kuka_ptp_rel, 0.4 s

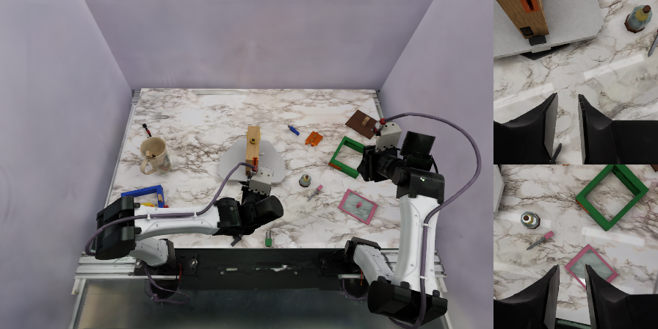R joints -16 53 65 -58 -21 -20, 236 -317 240, 72 16 -67, 23 -97 1, 29. L joints -77 81 54 -24 -46 -44, 181 -1 138, 80 -27 -53, -29 -96 4, 22. Camera -162 46 951, 50 -1 -87, -1 -100 1

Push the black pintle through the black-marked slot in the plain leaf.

R: GRIP(29.3)
L: PTP_REL {A1 -5.28, A2 -12.22, A3 -7.68, A4 -4.84, A5 3.96, A6 1.93}
L: GRIP(23.0)
